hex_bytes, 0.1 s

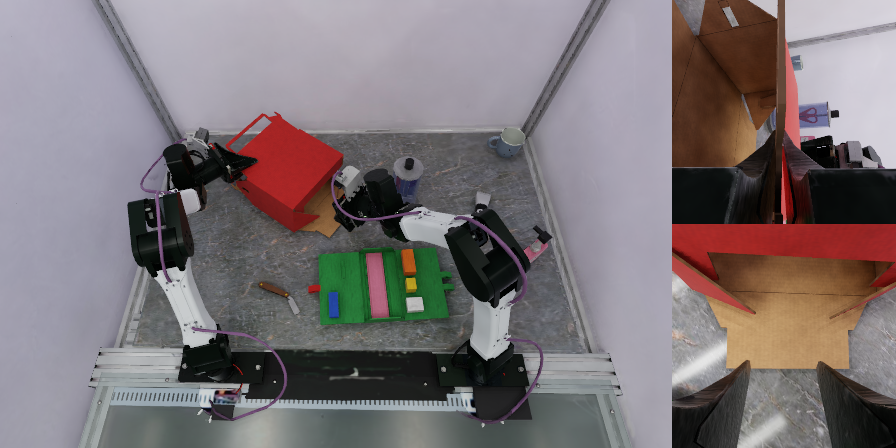R -15 891 552, -70 50 51, 59 1 81, 55. L -261 821 675, 74 11 66, 25 -96 -12, 2. Camera 970, -3 87 50, 100 4 0

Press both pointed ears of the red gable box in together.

8008008008008008005D88247E68007E77FE7BEFFF
